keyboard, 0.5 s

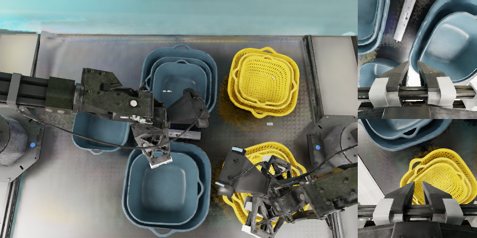R 171 570 0, -18 98 -2, 39 9 92, 14. L -47 594 130, 0 100 -4, 34 -3 -94, 16. Camera 716, 3 96 29, 100 -3 0

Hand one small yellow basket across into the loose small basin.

R> d16 f18 s20 i7 e4 l10 x1 L> d17 f1 s12 k3 e14
